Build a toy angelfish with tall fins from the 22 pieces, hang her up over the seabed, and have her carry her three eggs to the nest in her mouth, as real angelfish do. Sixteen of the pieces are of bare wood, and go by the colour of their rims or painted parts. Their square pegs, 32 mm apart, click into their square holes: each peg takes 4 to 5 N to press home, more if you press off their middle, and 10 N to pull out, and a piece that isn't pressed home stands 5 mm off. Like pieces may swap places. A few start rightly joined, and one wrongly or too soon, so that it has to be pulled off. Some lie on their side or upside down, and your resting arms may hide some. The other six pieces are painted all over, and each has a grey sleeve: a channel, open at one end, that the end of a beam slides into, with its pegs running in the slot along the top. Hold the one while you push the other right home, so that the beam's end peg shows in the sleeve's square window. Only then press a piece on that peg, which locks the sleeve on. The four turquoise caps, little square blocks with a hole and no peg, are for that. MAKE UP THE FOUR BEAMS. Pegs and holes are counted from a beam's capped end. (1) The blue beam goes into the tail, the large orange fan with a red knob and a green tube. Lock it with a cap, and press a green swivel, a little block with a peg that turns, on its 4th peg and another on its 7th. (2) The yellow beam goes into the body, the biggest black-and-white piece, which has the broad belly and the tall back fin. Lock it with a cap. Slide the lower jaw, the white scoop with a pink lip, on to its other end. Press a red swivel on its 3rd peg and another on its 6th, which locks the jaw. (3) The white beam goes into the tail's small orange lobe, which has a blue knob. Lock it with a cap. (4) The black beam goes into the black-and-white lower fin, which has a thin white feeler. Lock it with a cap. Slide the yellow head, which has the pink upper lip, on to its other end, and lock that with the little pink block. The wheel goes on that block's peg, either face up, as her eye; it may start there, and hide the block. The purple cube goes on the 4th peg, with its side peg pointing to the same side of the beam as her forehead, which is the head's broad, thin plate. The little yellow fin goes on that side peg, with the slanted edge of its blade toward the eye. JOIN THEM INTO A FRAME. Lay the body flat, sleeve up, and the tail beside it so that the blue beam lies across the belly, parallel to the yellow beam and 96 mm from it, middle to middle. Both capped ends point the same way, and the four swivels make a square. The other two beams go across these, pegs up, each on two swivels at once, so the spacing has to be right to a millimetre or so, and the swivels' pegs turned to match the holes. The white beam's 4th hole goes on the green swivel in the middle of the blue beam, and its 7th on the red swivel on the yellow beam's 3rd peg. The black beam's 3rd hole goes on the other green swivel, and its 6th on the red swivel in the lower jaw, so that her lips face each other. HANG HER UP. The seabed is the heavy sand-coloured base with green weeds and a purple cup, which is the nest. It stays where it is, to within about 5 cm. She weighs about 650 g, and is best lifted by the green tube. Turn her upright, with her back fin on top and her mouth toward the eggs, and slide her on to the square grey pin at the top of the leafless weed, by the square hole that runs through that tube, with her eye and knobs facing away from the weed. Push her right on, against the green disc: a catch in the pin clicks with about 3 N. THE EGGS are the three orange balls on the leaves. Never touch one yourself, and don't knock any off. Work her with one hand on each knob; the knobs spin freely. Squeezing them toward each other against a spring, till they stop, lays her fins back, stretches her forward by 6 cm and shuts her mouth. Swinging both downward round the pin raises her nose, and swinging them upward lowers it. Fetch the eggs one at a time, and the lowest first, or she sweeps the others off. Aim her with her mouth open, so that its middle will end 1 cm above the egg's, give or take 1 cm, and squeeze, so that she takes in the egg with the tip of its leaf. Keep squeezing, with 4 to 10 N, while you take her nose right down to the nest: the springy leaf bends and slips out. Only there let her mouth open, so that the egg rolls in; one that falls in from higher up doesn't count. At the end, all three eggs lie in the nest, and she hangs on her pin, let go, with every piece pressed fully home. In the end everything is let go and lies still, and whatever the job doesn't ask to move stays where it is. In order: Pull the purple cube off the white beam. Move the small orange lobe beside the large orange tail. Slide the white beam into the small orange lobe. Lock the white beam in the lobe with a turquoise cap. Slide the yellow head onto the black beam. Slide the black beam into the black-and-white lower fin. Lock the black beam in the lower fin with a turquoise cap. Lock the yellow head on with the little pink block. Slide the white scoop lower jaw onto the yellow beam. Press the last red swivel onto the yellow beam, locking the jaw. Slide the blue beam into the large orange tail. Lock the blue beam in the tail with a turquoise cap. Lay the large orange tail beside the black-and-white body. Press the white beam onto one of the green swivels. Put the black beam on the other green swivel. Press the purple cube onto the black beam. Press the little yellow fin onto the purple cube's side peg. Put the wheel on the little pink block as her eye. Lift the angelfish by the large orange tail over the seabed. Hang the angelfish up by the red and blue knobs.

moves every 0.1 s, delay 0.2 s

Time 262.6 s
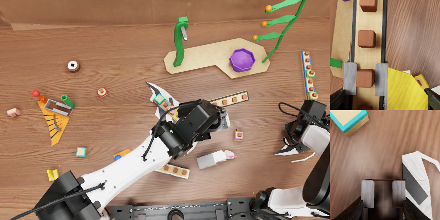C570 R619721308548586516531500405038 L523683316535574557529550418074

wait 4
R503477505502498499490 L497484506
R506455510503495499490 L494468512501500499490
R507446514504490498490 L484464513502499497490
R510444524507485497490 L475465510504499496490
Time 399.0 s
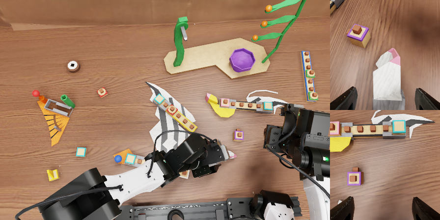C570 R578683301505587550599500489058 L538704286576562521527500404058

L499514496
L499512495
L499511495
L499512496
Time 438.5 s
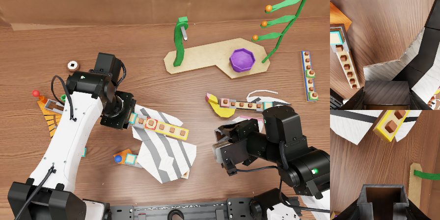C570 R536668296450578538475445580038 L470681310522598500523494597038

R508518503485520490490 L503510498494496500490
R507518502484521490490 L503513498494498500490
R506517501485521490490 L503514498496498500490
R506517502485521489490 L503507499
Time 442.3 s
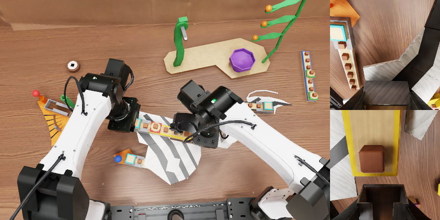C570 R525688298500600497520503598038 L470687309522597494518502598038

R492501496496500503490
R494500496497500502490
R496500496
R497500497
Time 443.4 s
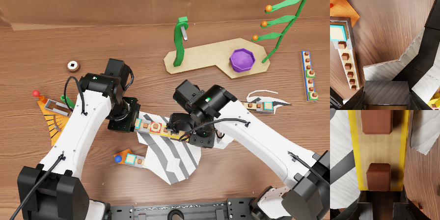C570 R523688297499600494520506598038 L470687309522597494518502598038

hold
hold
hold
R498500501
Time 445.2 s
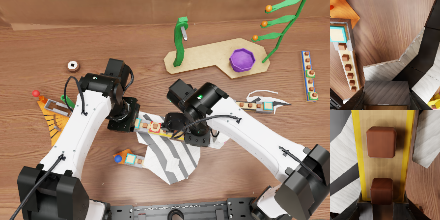C570 R520688298501600492519508598038 L470687309521598494518502598038

R491499501 L502499500
R492498501 L502499499
R492498501 L503499499
R492498501 L503499499
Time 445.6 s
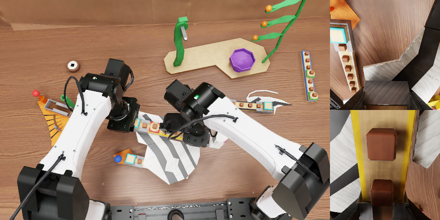C570 R519689298503600492519507598038 L470687309520598495518502598038

R492498501 L503499499
R492498501 L503499499
R492498501 L503499499
R492498500 L503499499
R493498500 L503499499
R493498500 L503500499
R493498500 L503500499
R493498500 L503500499
R493498500 L503500499
R493498500 L503500499
R494498500 L503500499
R494498500 L503500499
R494498500 L503500499
R494498500 L503500499
R494498500 L503500499
R494498500 L503500499
R494499499 L503500499
R494499499 L503500499
R495498499 L503500499
R495499499 L503500499
R495499499 L503500499
R492498501500500503490 L507499498499501497490
R489498502501499505490 L510498497498501495490
R486497503501499506490 L510498497498501495490
R484497504502499507490 L510498497499501495490
R484497504502499507490 L510498498499501495490
R485497503501499507490 L510498497498501495490
R487497502501500506490 L508499498499501497490
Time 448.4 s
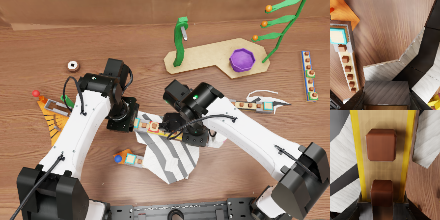C570 R519688298503600493519506598038 L469687309520598495518502598038

R489497501500500505490 L505499499499501498490
R489498501500500505490 L505499498
R490498500500500504490 L506499499
R492498499499500503490 L506499499
R491498499499500503490 L506499499
R491498499499500503490 L506499499
R491498499500500504490 L506499499
R492498499500500504490 L506499499
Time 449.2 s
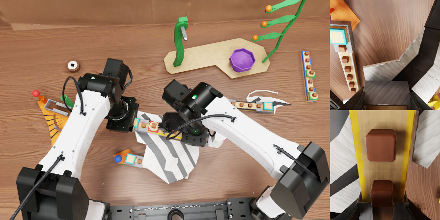C570 R519688298504600493519506598038 L469687310520598495517502598038

R492498499499500504490 L506499499
R492498499499500504490 L506499499
R491498499500500504490 L506499499
R491498499500500504490 L506499499
R492498499499500504490 L506499499
R492498499499500504490 L506499499
R492498499499500504490 L506499499
R492498499499500504490 L506499499
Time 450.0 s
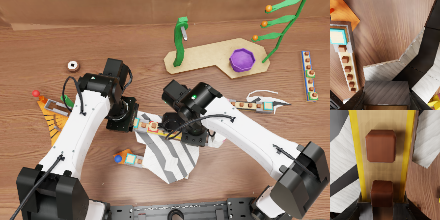C570 R519688298504600493519506598038 L469687310520598495517502598038

R492498499499500504490 L506499499
R491498501501499505490 L509499498499501497490
R490498502502499506490 L511498497499501496490
R489499503503499506490 L511498497499501496490
R489499504504499507490 L511498497499502496490
R497499499503500504490 L508499498499502497490
R509500498 L502500500
R511501498502501499490
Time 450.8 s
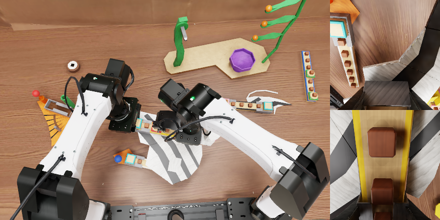C570 R513688300495600497518504598038 L472687309523597494517502598038

R511501498
R512501497
R512502497501500497490
R512502497500500495490
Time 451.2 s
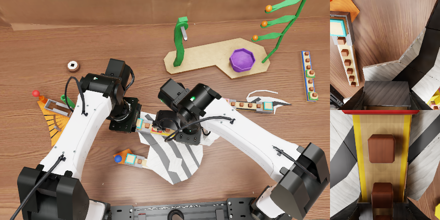C570 R512688300495600497518504598038 L472686309524597494517502598038

R512502497499500494490
R512502497500500495490
R511502498500500496490
R510503498500500497490
R511503498
R512504497499500497490 L496501502501501502490
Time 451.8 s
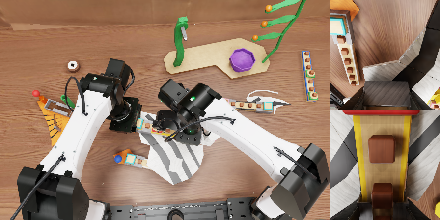C570 R513688300496600497518504598038 L472686309524597493518502598038

R513504497499500496490 L494501502501500503490
R514504496498500495490 L494501502501500503490
R514504495498500494490 L494501503501500503490
R514504496498500494490 L494501503501500503490
R514504496499500495490 L494501503501500503490
R514505497499500495490 L494501503501500503490
R514505497499500495490 L494501503501500503490
R514505497499500495490 L494501503501500503490
R514505497499500495490 L494501503501500503490
R514505496499500495490 L494502503501500503490
R514505497499500495490 L494502504501500503490
R514505497499500495490 L494501503501500503490
R514505497499500495490 L494501503501500503490
R514505497499500495490 L494502503501500503490
R514505497499500495490 L494501503501500503490
R513505497499500495490 L494501503501500503490
R512505498499500495490 L494501504501499503490
R512504498499500495490 L494501504502499503490
R512504498500500496490 L493501504502499503490
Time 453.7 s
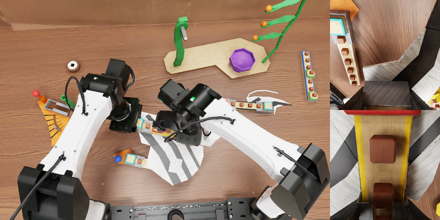C570 R513688299496600496518504598038 L472687309525597493519502598038

R511504499500500496490 L493501503501499504490
R511504499500500496490 L493501502501499504490
R511504499500500496490 L493501503501499504490
R511504499500500496490 L493501503501499504490
R511504499500500496490 L493500503501499504490
R509503499500500496490 L492500504502499503490
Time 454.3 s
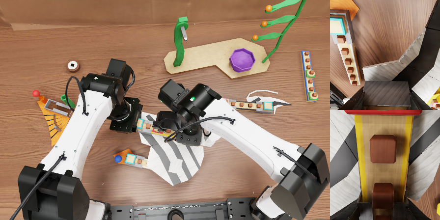C570 R513688299496600496519505598038 L473687308525597493519503598038

R507503499500499497490 L491499505502498503490
R507502500500499497490 L491499504502498503490
R507502500500499497490 L492499504502499503490
R506502500500499497490 L492499504502499503490
R506503500500499497490 L492499504502499503490
R506502500500499497490 L492499504502499503490
R506502499500499497490 L492499504502499503490
R506502500500499497490 L492499504502499503490
R506502500500499497490 L492499504502499503490
R506502500500499497490 L493499504502499503490
R506503500500499497490 L493499504502499503490
R506502500500499497490 L493499504502499503490
R506502500500499497490 L493499504502499503490
R506502500 L493499503502499503490
R506502500 L494499503502499503490
R506502500 L494499503502499503490
R506502500500499497490 L494499503502499503490
R506502500 L494499503501499503490
R495500503501499501490 L498498501501499501490
R486498505502499505490 L502498501501499499490
R485497506502499505490 L501498501
R481497507502500505490 L501498500
R477497508502500505490 L501498500
R473497510502500505490 L501498500
R470496510502500505490 L501498500
R471495509502501506490 L503498499
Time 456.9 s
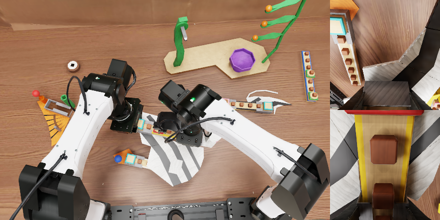C570 R513688299498600496518505598038 L472687309524597493520503598038

R475494508502501506490 L505497498
R477494506502502506490 L506498498
R477494506502502506490 L506498498
R478494505501502506490 L506498497
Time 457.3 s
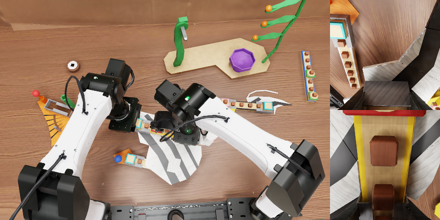C570 R512689300499600496517504598038 L471687309523597493519502598038

R478494505501502506490 L506498497
R478495505501502507490 L506498497
R477494506502501507490 L507498497
R476494506502501508490 L508497497
R479495505501502506490 L506498497
R482495503500502505490 L504498498
R484495503500502504490 L502498499500500499490
R486496502500502504490 L502499498500500500490
R485496503500502504490 L502499499
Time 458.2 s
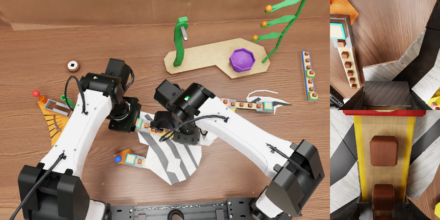C570 R512689300499600496518504598038 L471687309523597493519502598038

R485496503500502504490 L502499499
R484496503500502504490 L502499499
R484496503500502505490 L502499499
R484496503500502505490 L502499499
R484497503500502505490
R484497503500502505490
R484497503500502504490
R484497503500502504490
R484497503500502505490
R484497503500502505490
R484497503500502505490
R484497503500502505490
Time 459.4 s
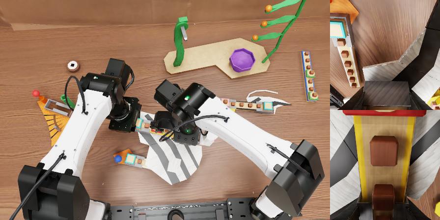C570 R512688300499600496518504598038 L472687309523597493519502598038

R483497504501501506490 L502499499500500499490
R483497505502500508490 L505498498500501498490
R484497504503500509490 L505498498
R484497505503499510490 L505498498
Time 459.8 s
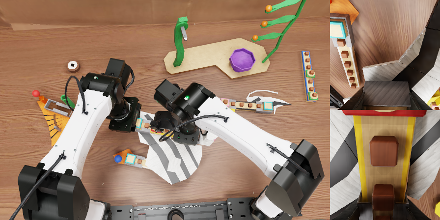C570 R512688300499600496518504598038 L471687309523597493518502598038

R485497503502498508490 L506499497499501497490
R487495501501497506490 L508499497499501495490
R488495501501496504490 L509499496499502495490
R487495501501495503490 L509499496499502495490
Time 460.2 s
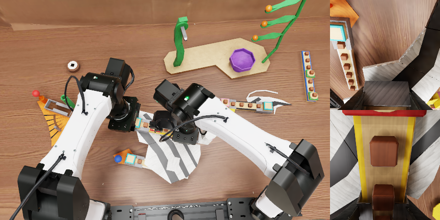C570 R511689301498600497517503599038 L470687310521598494517502598038

R487495502500496502490 L508499496499502495490
R486495502500498501490 L508499496499502495490
R485497502500500500490 L508499496499502496490
R485498501500502500490 L507499496499502496490
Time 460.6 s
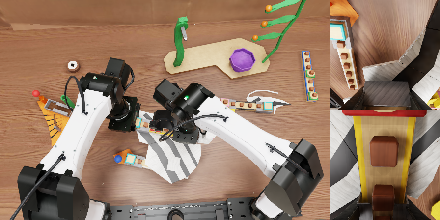C570 R512689301501600497516503599038 L471687309522597494517502599038

R484498501500503503490 L507499496499502496490
R484497501501505506490 L507499496499502496490
R485497501501506508490 L507499496499502496490
R485497500501507509490 L507499496499502496490
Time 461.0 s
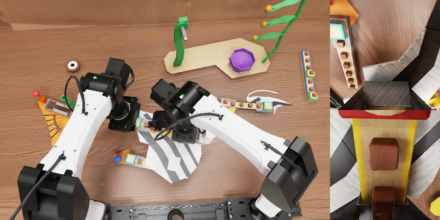C570 R512689301503600497516503599038 L471687309522597494517502599038

R485497500501506509490 L507499496499502496490
R486496500501504508490 L507499496499502496490
R487495500501502508490 L508499496499502495490
R487495500501501508490 L508499496499502495490
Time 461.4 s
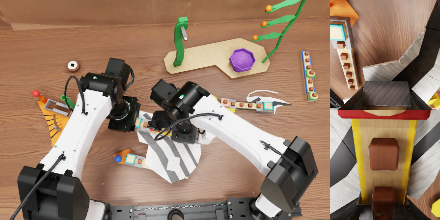C570 R511689301503600496517503599038 L470687310521598495517502599038

R488496500501501507490 L506500496499502497490
R489496499500501505490 L504500497499501497490
R489496499500501505490 L504500497499501497490
R489496499500501505490 L504500497499502497490
R489496499500501505490 L504500497499502497490
R489496499500501505490 L504500497499501497490
R489496499500501506490 L504500497499501497490
R489496499500501505490 L504500497499501497490
R489496499500501505490 L504500497499501497490
R489496499500501505490 L504500497499501497490
R489496499500501505490 L504500497499501497490
R489496499500501505490 L504500497499501498490
R489496499500501505490 L504500497
R489496499500501505490 L504500497
R490496499500501505490 L504500497499501497490
R490496500500501505490 L504500497499501497490
R490496500501500505490 L504501497498501498490
R491496500501500504490 L504501497498500498490
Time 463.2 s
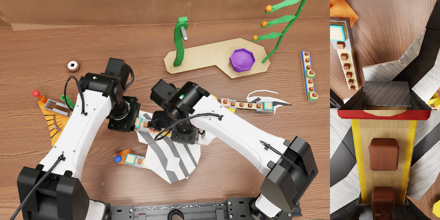C570 R511689300502600496517504598038 L470686310521598495518501598038

R491496500501500504490 L505501497
R491496500501500505490 L505501498
R491496500501500504490 L505501497498500497490
R491496500501500504490 L505501497
R491496500501500504490 L504501497
R491496500501500505490 L505501497498500498490
R491496501501500505490 L505501497
R492496501501499504490 L505501497
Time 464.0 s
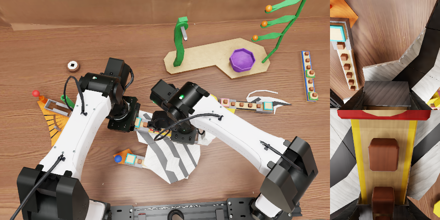C570 R511689300502600496518504598038 L470686310521598495518501598038

R492496501501499504490 L505501497498500498490
R492496501501499504508 L505501497498500498490
R492496501501500504500 L505501497
R492496501501499504500 L505501498
R494496500500499504500 L504501498
R498497500 L503501498
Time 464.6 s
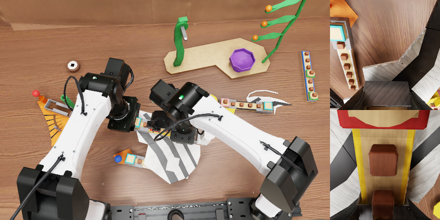C570 R509689301500600497518503598038 L471686310522598495519501598038

R497498500500499504500 L503501498
R496500501501500505500 L503501498
R495499501501500508500 L503501498
R496499500502500510500 L503501498
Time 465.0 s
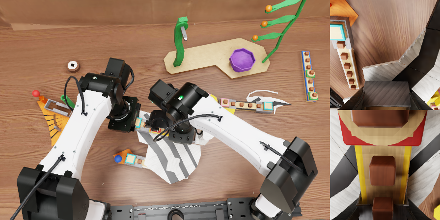C570 R508689301498600497518503598038 L471686310522598495518501598038

R495498499502500513500 L504501498
R493496499501500515500 L505501498499500497490
R491495499500500512500 L506500498498500496490
R489495500499500508500 L506500497498500496490
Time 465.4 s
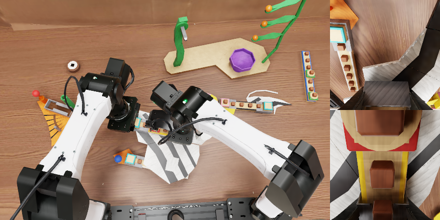C570 R506690302489599501519501598038 L470686310520598495518501598038

R488494500499499507500 L506500497498500496490
R488495501499499505500 L506500498498500496490
R489495501499500505500 L506500497498500496490
R489494501499500505500 L506500498498500496490
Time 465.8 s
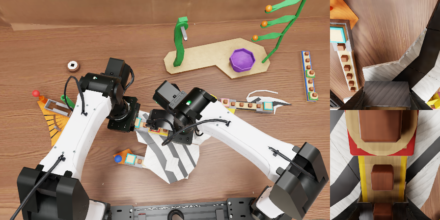C570 R505690302486599501519502598038 L470686310520598495518501598038

R489495501499499505500 L506500498498500496490
R489495501499499505500 L506500498499500496490
R489495501499499505500 L506500498499500496490
R489495501499499505500 L505501497498500497490
R489495501499499505500 L505501497498500497490
R489495501499499505500 L505501497498500497490
R490496501499499505500 L505501497498500497490
R491496501500499504500 L505501497498500497490
R492496500500499504500 L505501497498500497490
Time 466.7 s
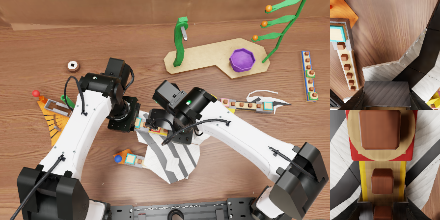C570 R505690302485599501519502598038 L470686310520598495518501598038

R492496501500499504500 L505501497498500497490
R492496500500499504500 L505501497498500497490
R492496501500499504500 L505501497498500497490
R492496501500499504500 L505501497498500497490
R492496501500499504500 L505501498498500497490
R492496501500499504500 L505501498498500497490
R492496501500499504500 L505501498498500497490
R492496501500499504500 L505501498498500497490
R490496501500499506500 L505501498499500497490
R489496501501499508500 L505501498499500497490
R487496501501499509500 L505501497498500497490
R487496500501499510500 L507502496497501497490
R490497499500500509500 L509503495497501496490
R492496498500500508500 L511503496497501495490
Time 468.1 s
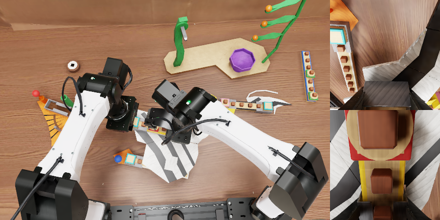C570 R503690303482598502519502598038 L468686310518598497517500599038

R496495497499500505500 L512502495496501494490
R500495496498500502500 L513502494496501494490
R502495496 L513502495496501494490
R503495496498500500500 L513502495496501494490
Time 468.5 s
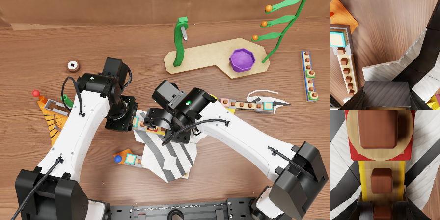C570 R503690303482598502519502598038 L468686310518598497517500599038

R505495495498499498500 L513502495496501494490
R504495496 L513502496497501494490
R502497498 L511503496497501495490
R501498499 L509503497497501496490
R501498499 L509503497498501496490
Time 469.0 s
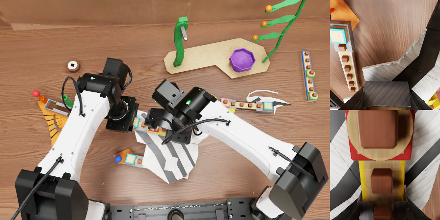C570 R504689302483599501519503598038 L469686310520598496517501598038

R501498499 L509503497498501496490
R501498499 L509503497497501497490
R500498499 L509503497498501497490
L509503498498501497490
L508503498498501497490
L508503498498501497490
L508503498498501497490
L508503498498501497490
L508503498498501497490
R500499499499500500526 L508503498498501497490
R500498499499500500526 L508503498498501497490
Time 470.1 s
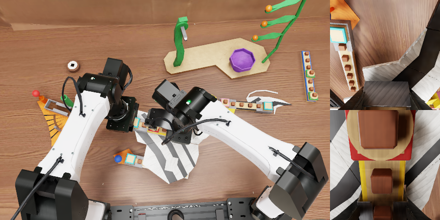C570 R503689302482598500518503598044 L470686309521598495518501598038

R507503500500500497513 L502504500
R516510500500501493500 L491506503500498504490
R518511501500501492500 L490506504500498504490
R519512501500502491500 L490506504500498505490
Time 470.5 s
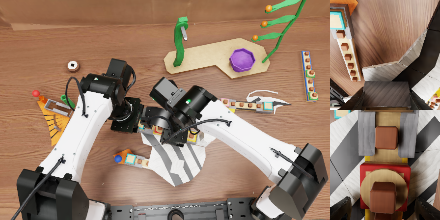C570 R499686301476597499517505598063 L474685308527596493520501598038

R519512501501501491500 L489506504500498505490
R519511501501502491500 L489506504500498505490
R519512501501502491500 L489506504500499505490
R519512501501502491500 L489506504500498505490
R519512501501501491500 L489506504500498505490
R519512501501501491500 L489506504500498505490
R520512501501501491500 L489506504500498505490
R520512501501502491500 L489506504500498505490
R520512501501502491500 L489506504500498505490
R520512501501502491500 L490506504500499505490
R520512501501501490500 L491505503500499505490
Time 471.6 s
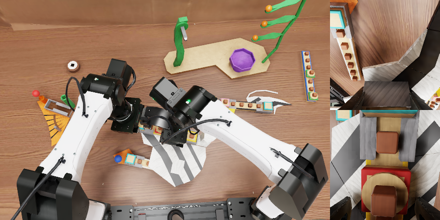C570 R498686301475597499517506598063 L475685308528596493520501598038

R521512501501501490500 L491505503500499505490
R520512501501502490500 L491504503500499505490
R520512501501502490500 L491504503500499505490
R520512501501502490500 L491504503501499505490
R520512502501501490500 L490504503501499505490
R520512502501501490500 L490504503501499505490
R520512501501502490500 L490504502500499505490
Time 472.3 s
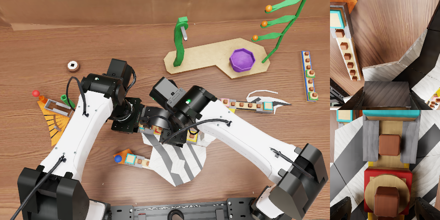C570 R498686301475597498517506598063 L475685308528596493520501598038

R520512501501502490500 L490504502500499505490
R520512502501502490500 L490504502500499505490
R525497502502502492500 L490504502500499505490
R529483502503503493500 L490504502500499505490
R531469505505504495500 L490504502500499505490
R523469508507504497500 L491503502500499505490
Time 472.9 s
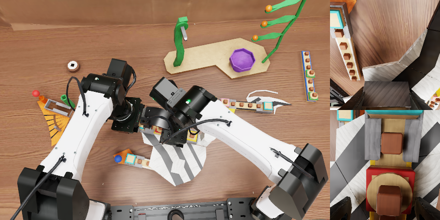C570 R501685299478597496517508598063 L474686308527596493520501598038

R528469510509511499500 L494502501501500504490
R536474507508518498500 L497501501
R550483505507525496500 L498500500
R560494502506528495500
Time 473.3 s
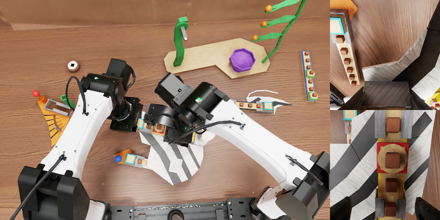C570 R502676300472596502522505598063 L473686309524597494519502598038

R566508501504530493500
R566514502504531493500
R566516502504531493500
R566515500504531493500
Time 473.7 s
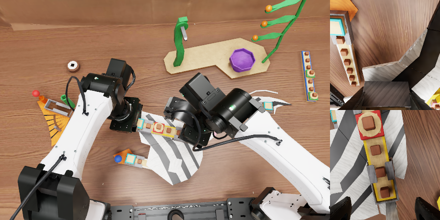C570 R517672300471595514548502587063 L472687309524597494519502598038

R566515500504530493500
R565516499504530493500
R565515499504530493500
R565514498504530494500
